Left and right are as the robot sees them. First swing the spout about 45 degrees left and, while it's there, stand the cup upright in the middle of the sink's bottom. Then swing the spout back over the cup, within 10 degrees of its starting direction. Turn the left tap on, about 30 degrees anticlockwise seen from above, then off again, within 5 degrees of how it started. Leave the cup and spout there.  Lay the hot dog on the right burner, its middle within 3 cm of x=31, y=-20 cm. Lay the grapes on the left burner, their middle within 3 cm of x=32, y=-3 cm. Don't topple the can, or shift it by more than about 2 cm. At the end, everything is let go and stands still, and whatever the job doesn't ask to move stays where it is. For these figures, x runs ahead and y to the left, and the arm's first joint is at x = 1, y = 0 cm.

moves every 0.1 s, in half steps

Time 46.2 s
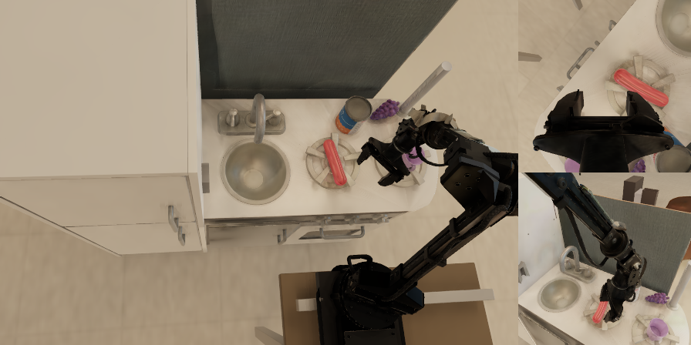C571 R578681316482597482430500571050

R485498502503496499495
R472496499503492499495
R444494503507478500500
R420492507513468499500
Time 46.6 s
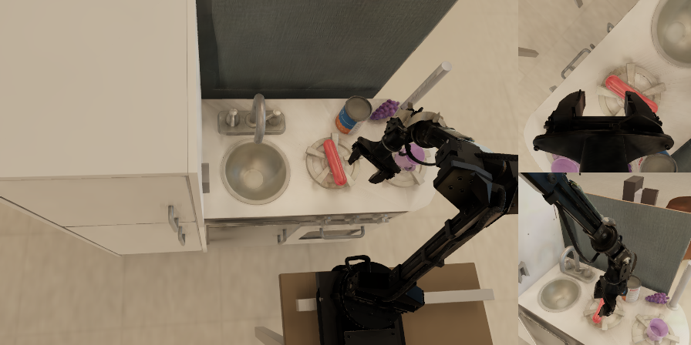C571 R571681317484597483423498564046

R394488511517456496500
R379488512517448496500
R368488514516446493500
R367490516516446493500
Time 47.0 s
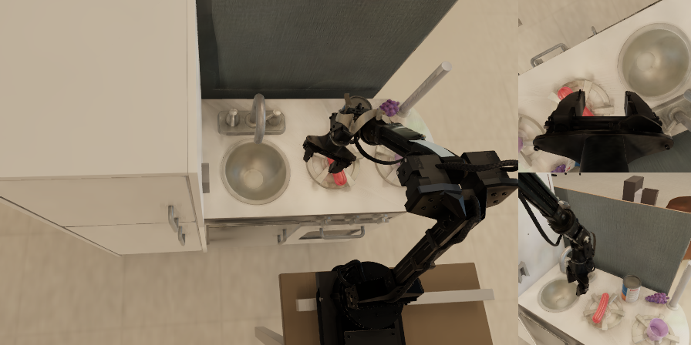C571 R548679320492599490406495534046

R369488513514446492500
R375488511515448491500
R399494526510458492500
R422500541506468494500
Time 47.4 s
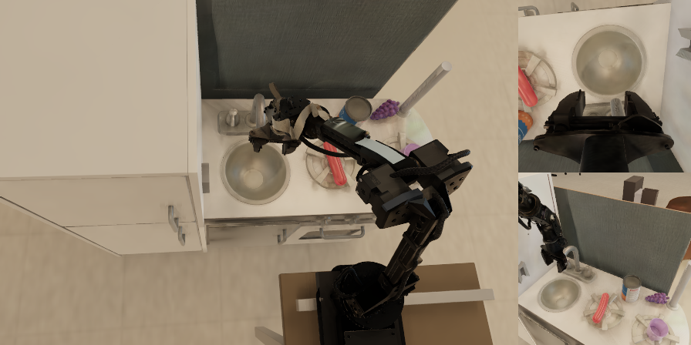C571 R525676326498600501400498500046

R461504558502484497500
R491506567499494497500
R506506555
R511506540
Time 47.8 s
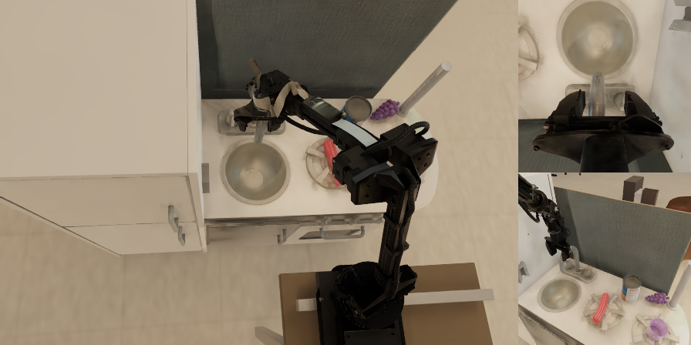C571 R519677337499600502400499494046

R513504520497502498469
R511502509498502499469
R511500502498502499481
R509500501498502499494
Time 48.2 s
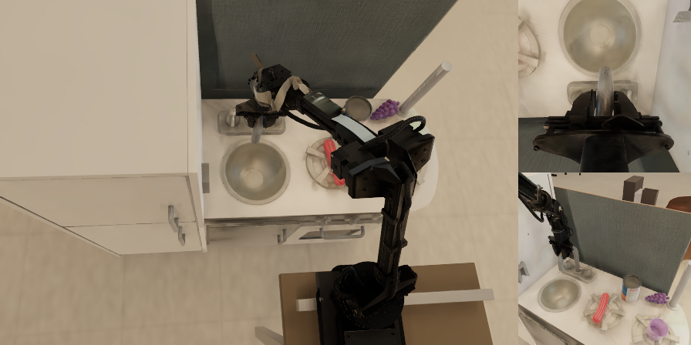C571 R520677338499600501400499495021

R509502501498502499495
R506500501500502500495
R494500499501514498505
R482500496498526499500
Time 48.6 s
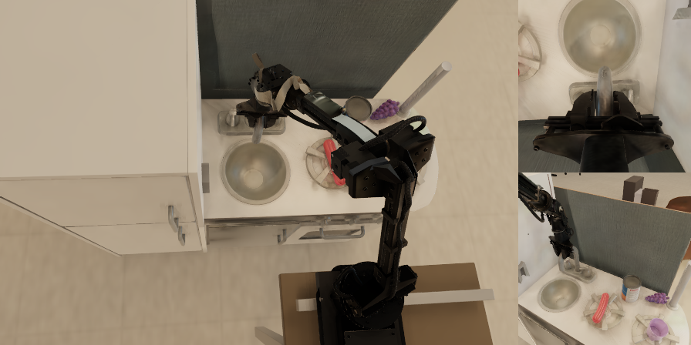C571 R520677338499600500400499502019

R475500499500538500500
R472500504500548500500
R471500505500548500500
R471500508500548500500
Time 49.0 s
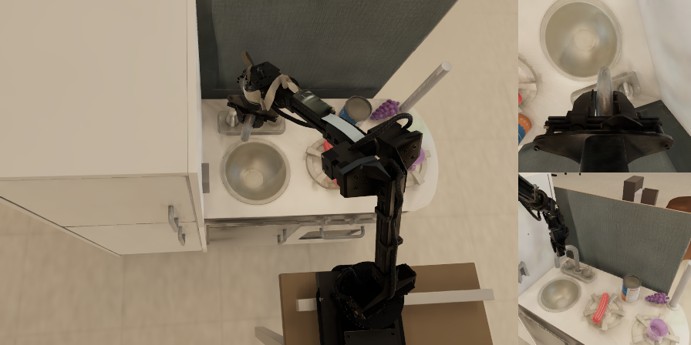C571 R515677339499600500406499535019

R475500510500548500500
R475500513500548500500
R481500512500542500500
R484500511501534498500
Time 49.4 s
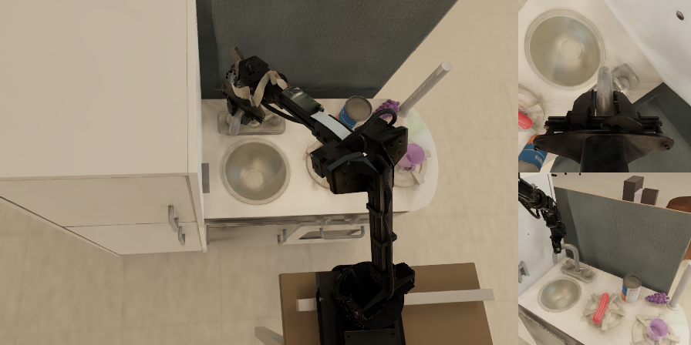C571 R511677342499600500422499563019

R491500506501518498500
hold
hold
hold
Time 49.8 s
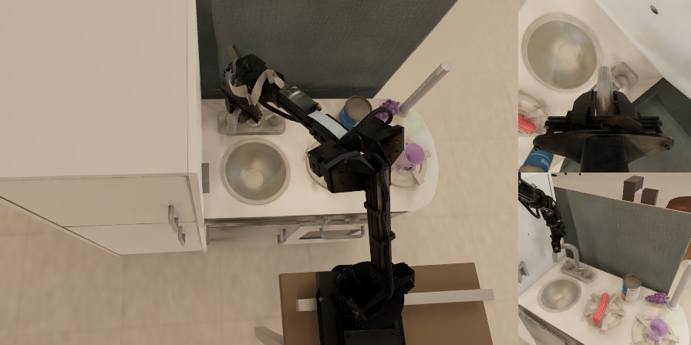C571 R510677342499600501426499567019

R500484500500502500521
R499468502500502500521
R505446503500500500513
R511430505
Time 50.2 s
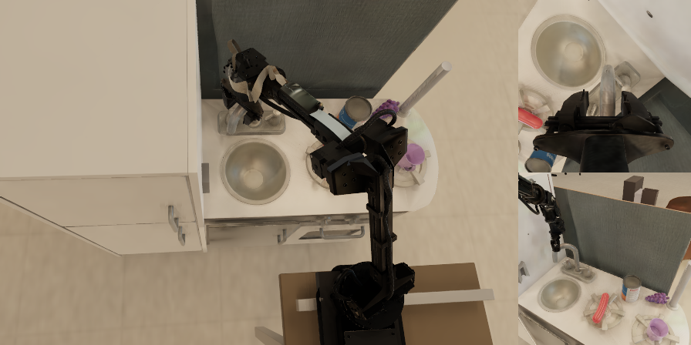C571 R510672342501600498425502566038

R531446503503496502500
R550470499503492502500
R586488495502490501500
R611498492500486500500
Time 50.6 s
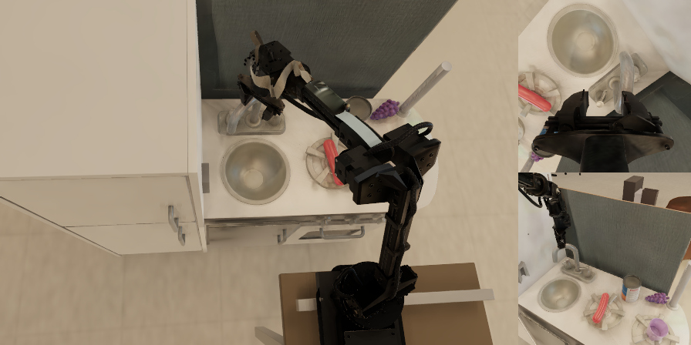C571 R521667340501600499419502559038

R626500491502486501500
R633504491502486501500
R634508489501486503500
R632512488501486503500
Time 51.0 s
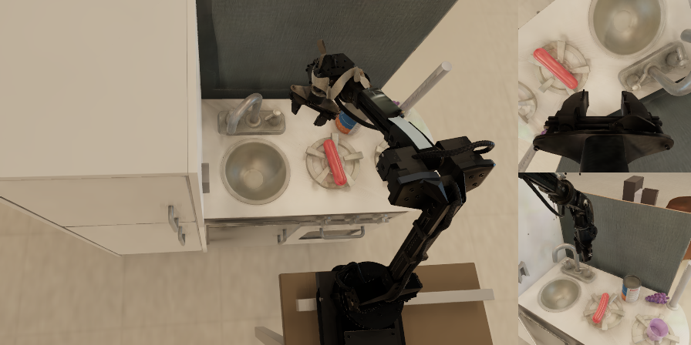C571 R546669339501600499410501544038

R633518487500488500500
R633526484500488500500
R630526484502488501500
R631524483499488502500
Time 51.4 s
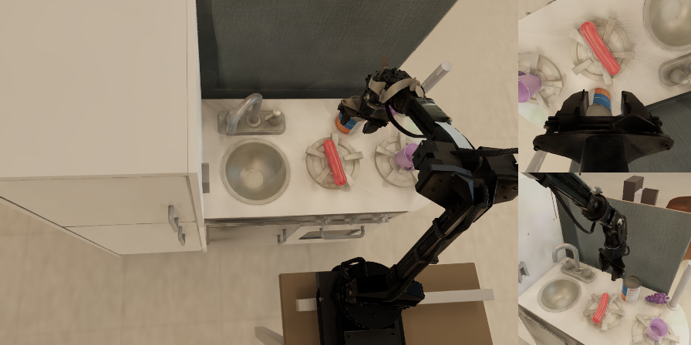C571 R571672337501600501405500530038

R632520488499488502500
R636522490499488502500
R627528492502490501500
R616536488502492501500
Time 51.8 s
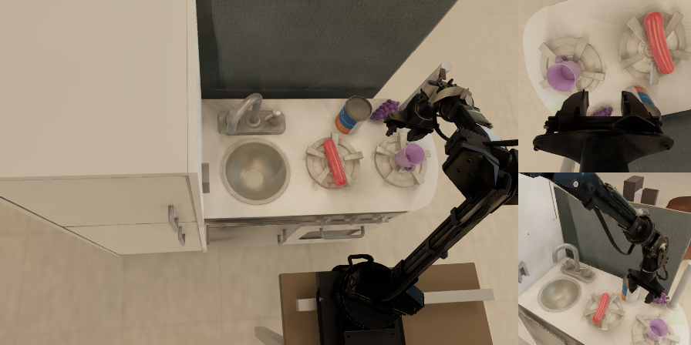C571 R596678336500600500401500517038

R581554487500496500500
R553566491500498500500
R526556493
R509540496
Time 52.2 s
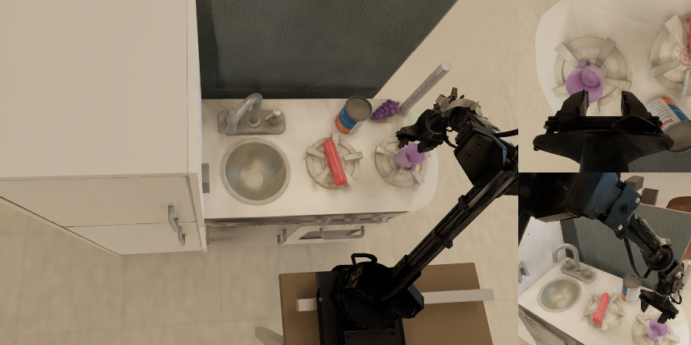C571 R605689334500600499401500515038

R504518500
R503504499
R504498500
R504498500
R504498500
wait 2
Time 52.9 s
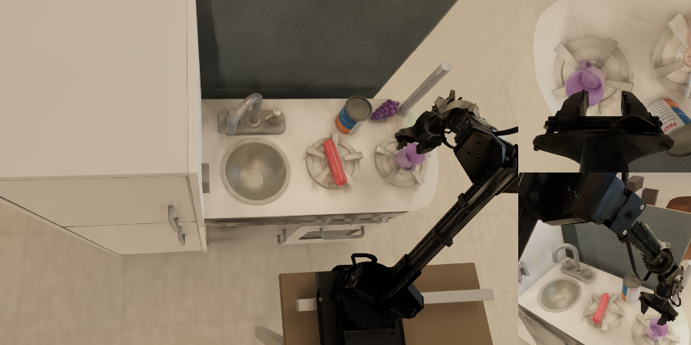C571 R605690334500600499401500515038

hold
hold
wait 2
R500510500
R498522499
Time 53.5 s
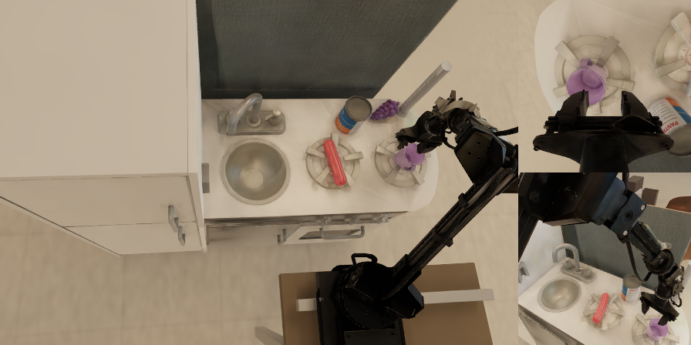C571 R606691335500600500401500515038

R498538499
R498552496
R498544496499500502495
R498532496499500502495
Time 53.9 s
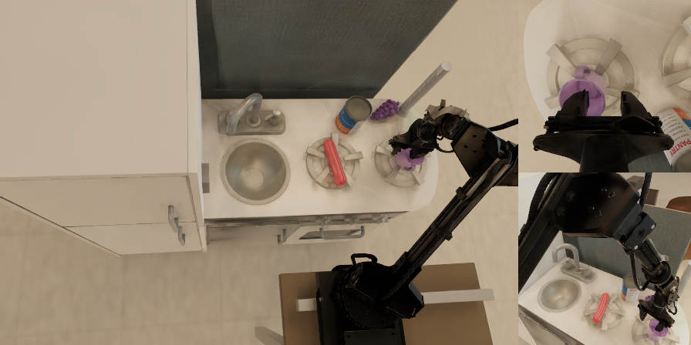C571 R606699334500600500401500514036

R498516499499500502463
R498506499497502501465
R498504499497502501479
R498504499500502500495
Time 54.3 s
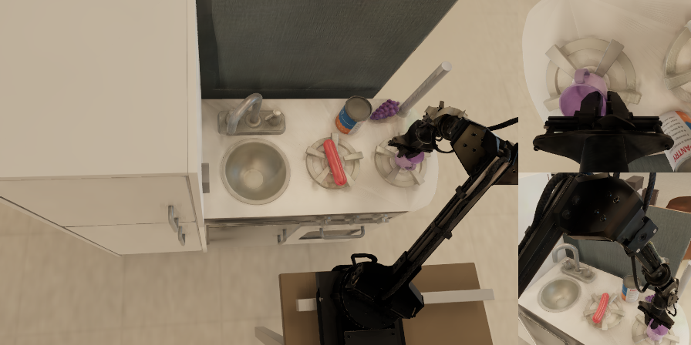C571 R606700334500600500401500514006

R498504499500500500495
R498504499499500502495
R496490495
R494480491
R497458493
R499440497
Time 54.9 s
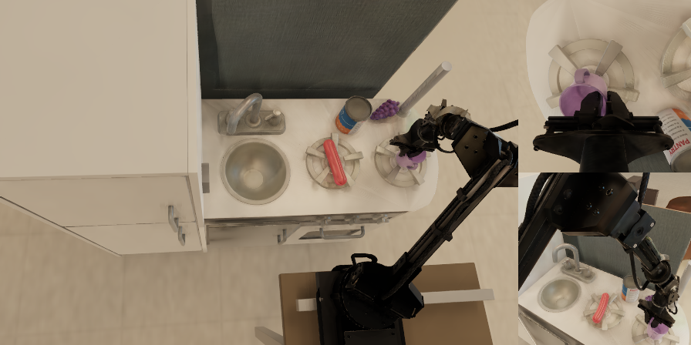C571 R606696334500600500401500514006

R484438499
R468446501
R465464499
R469478500
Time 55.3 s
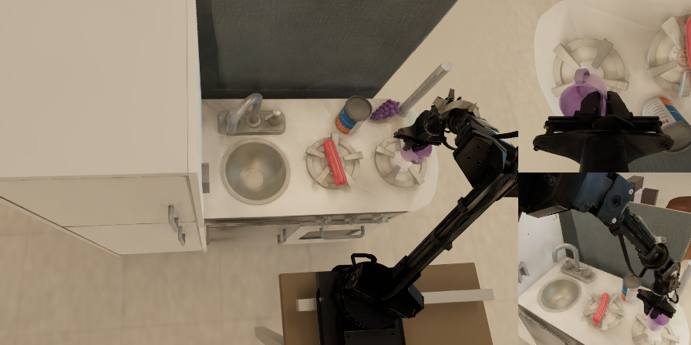C571 R603687334501600501401501515006

R478488501
R488492500
R493496500
R494498499
R492496497
R493496500
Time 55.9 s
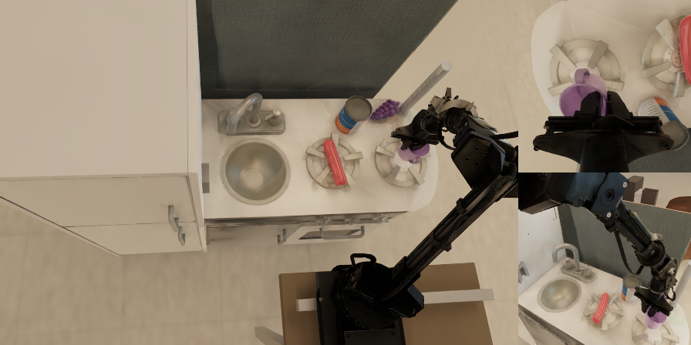C571 R601686333501600500401501514006

R494498501
R497498501
hold
hold
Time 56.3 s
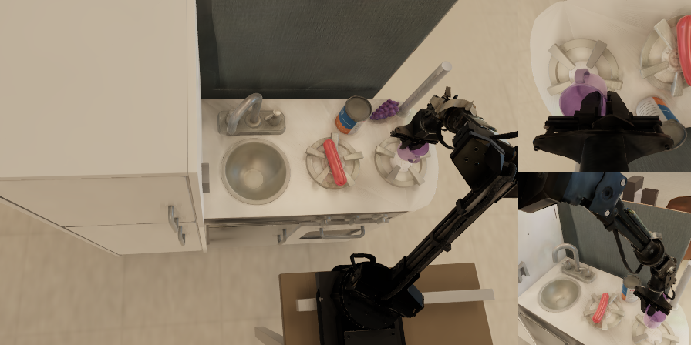C571 R601686334501600501401500514006

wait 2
R487500499
R474500500
R440500498501494498495
R412500494501492498495
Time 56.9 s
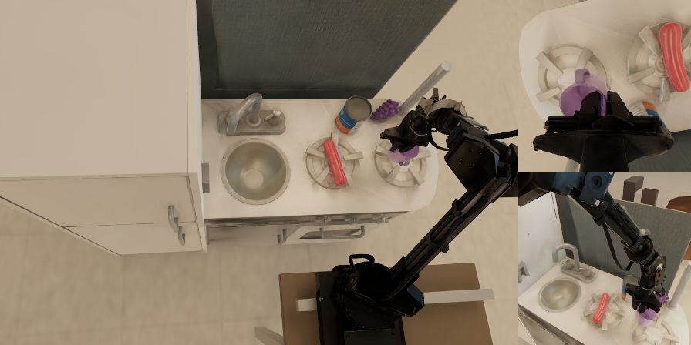C571 R593686332500600499401500515006

R383500491500488500495
R369498491502486501495
R362498491503486499495
R360498490501484498495
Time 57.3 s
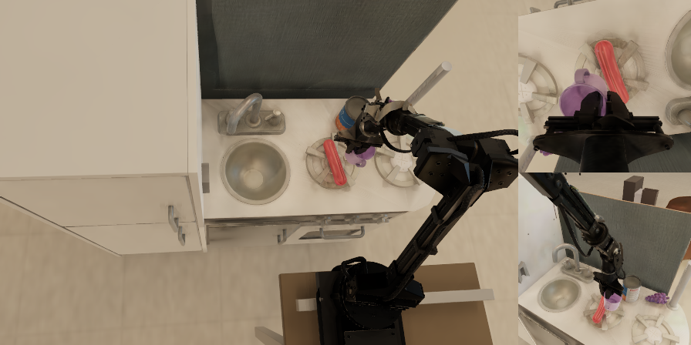C571 R567686330500600499400500510006

R361500489501482498495
R360502490503484499495
R361502489502484501495
R360502486502482501495
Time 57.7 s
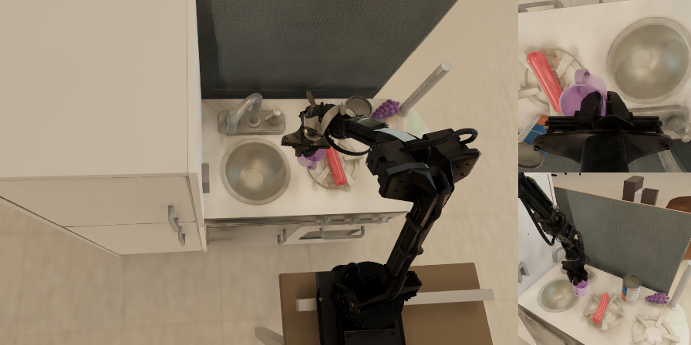C571 R540686327500600500400500502006

R369518491502486501495
R376536491500486500495
R408568489498488499495
R434590489498492499495
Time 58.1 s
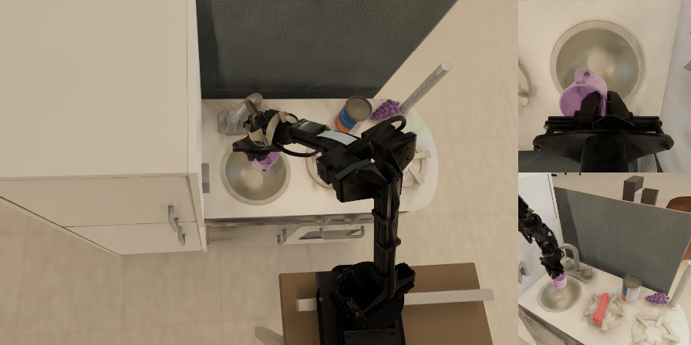C571 R519694325500600501400500495006

R468604492
R489606495
R499588497
R501572498
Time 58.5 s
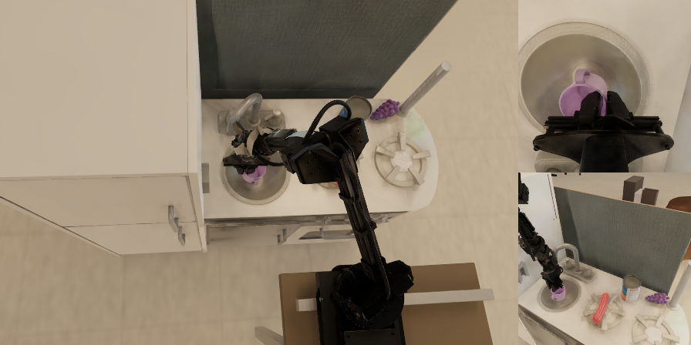C571 R516712324500600500400500495006

R500550500
R499536502
R499520502500498500526
R499510502500498500526
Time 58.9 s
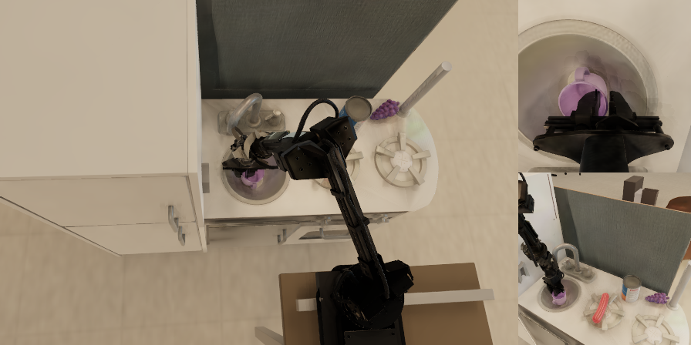C571 R516717324501600499400501495019

R499506502500498500518
R499504502
R499504502
hold
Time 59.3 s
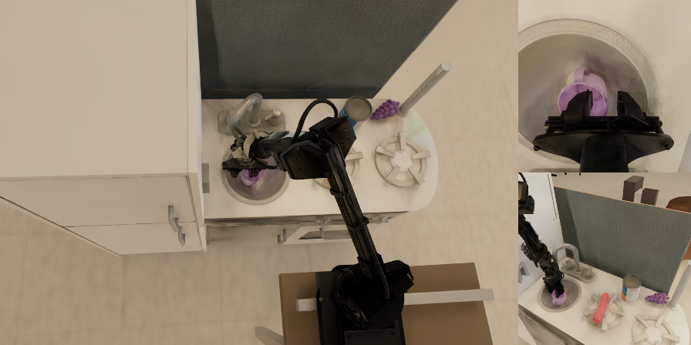C571 R516718325501600499400501495029

hold
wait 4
R504486498
R506468494
R504438498
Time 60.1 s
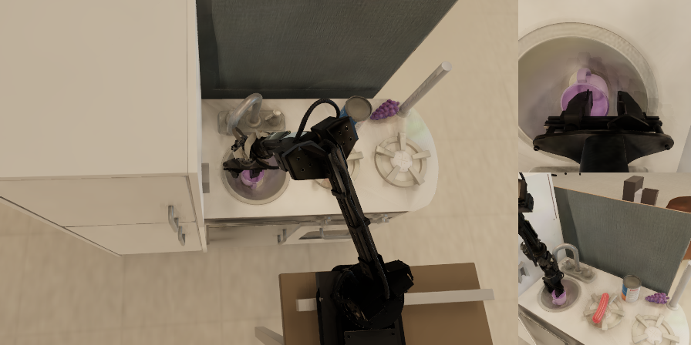C571 R516715324501600499400501495029

R501408503502502501500
R500382504503508502516
R502370501503512499516
R492364516504526500509
